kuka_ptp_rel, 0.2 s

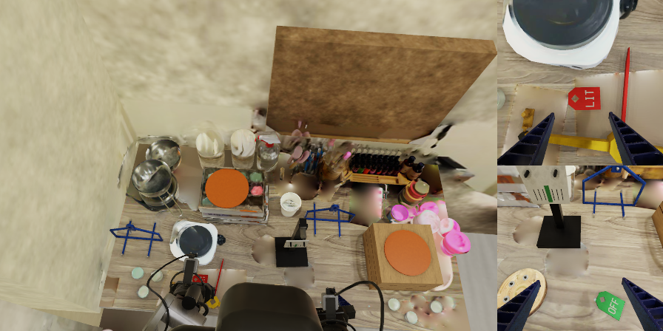R joints 48 -20 14 -142 -6 31 -87, 241 -218 110, 79 12 -60, 14 -99 -1, 103. L joints 15 19 -28 -134 -8 79 60, 260 169 47, 49 -1 -87, -1 -100 1, 70. Camera 31 14 1301, 48 1 -88, 7 -100 2

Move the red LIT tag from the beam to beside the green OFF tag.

L: PTP_REL {A1 -0.74, A2 1.30, A3 -2.43, A4 0.83, A5 -1.98, A6 -0.54, A7 -3.31}
L: GRIP(68.7)
